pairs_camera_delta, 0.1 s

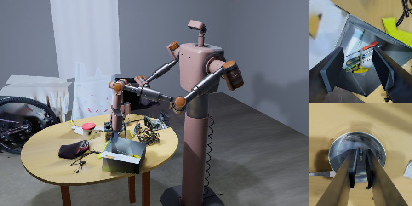R -245 160 2049, 0 94 34, -87 17 -46, 12. L -219 192 1520, -11 95 30, -31 -32 89, 40. Camera 872, 0 -94 -34

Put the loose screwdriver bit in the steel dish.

R: position x=+1 y=-7 z=-2 grip=-1 | L: position x=+0 y=+0 z=+0 grip=+1
